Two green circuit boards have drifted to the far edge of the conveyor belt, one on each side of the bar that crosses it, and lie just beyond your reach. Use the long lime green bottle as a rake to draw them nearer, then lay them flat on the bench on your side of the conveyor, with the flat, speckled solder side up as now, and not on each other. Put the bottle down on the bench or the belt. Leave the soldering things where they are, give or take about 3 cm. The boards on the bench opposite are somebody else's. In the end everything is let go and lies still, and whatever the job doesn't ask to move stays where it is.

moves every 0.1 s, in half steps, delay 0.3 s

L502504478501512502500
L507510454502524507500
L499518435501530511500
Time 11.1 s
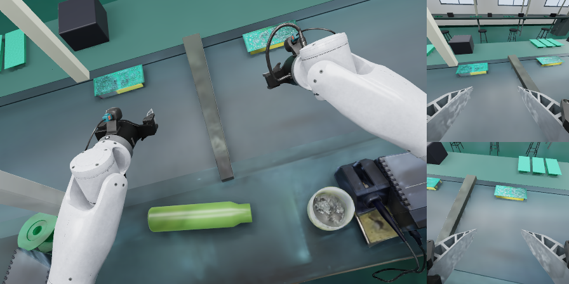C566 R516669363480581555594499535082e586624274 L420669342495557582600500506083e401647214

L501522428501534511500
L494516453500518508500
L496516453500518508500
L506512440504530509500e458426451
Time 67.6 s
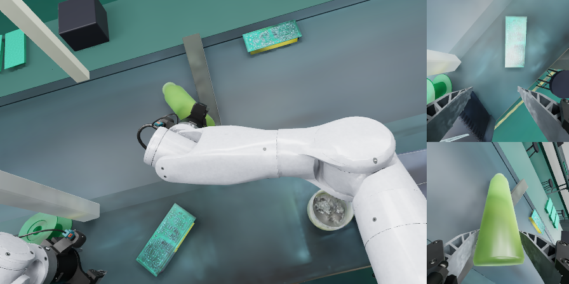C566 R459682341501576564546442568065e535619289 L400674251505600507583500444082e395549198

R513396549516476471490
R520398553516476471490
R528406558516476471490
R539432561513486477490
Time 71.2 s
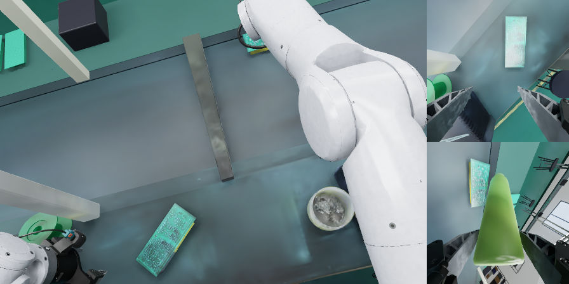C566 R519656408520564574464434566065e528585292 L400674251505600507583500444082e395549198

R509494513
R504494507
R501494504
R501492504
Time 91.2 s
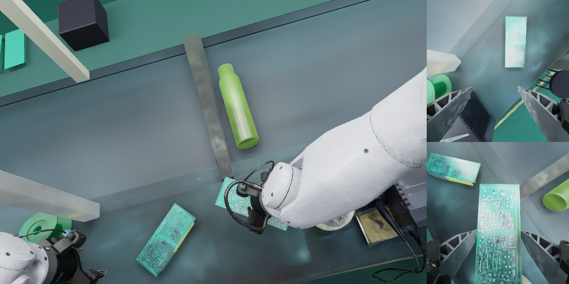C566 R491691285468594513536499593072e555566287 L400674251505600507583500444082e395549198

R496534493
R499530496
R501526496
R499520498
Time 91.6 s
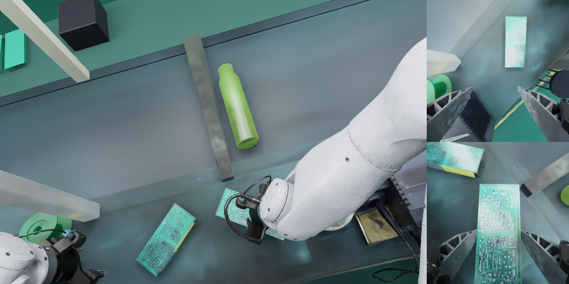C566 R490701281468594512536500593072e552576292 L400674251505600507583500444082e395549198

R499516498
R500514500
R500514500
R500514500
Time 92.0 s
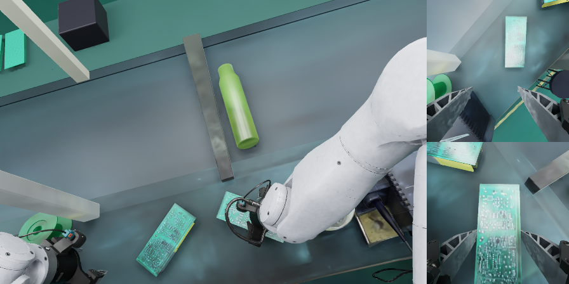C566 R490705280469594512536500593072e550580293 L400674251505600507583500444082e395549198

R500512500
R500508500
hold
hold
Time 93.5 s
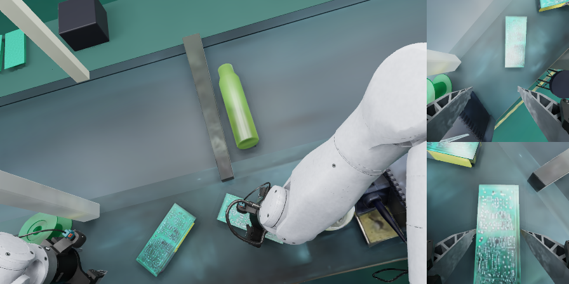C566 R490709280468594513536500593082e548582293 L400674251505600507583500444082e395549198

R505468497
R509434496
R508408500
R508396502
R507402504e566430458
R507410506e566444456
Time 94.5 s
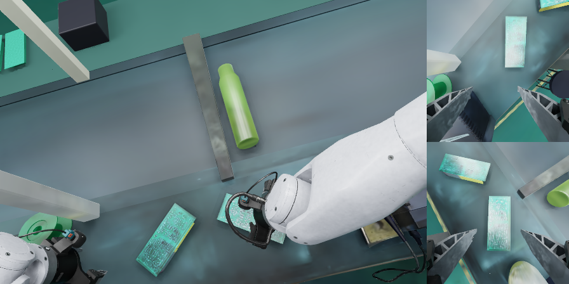C566 R493683278469594512535500594082e562563284 L400674251505600507583500444082e395549198

hold
hold
hold
hold
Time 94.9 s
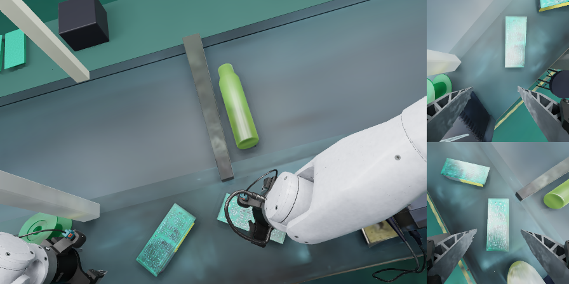C566 R493682278468594512536500593082e563562283 L400674251505600507583500444082e395549198

hold
hold
hold
hold
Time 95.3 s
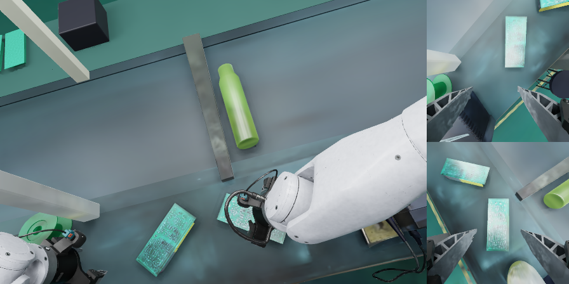C566 R493682278468594512536500593082e564562283 L400674251505600507583500444082e395549198

hold
hold
hold
hold
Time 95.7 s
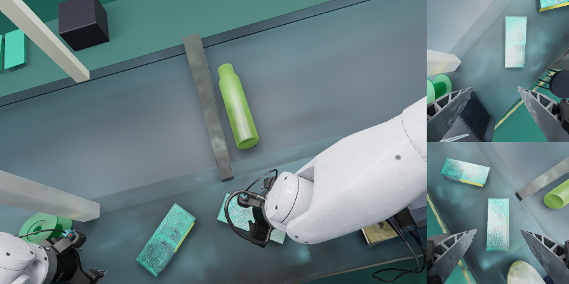C566 R493682278468594512536500593082e564562283 L400674251505600507583500444082e395549198

done
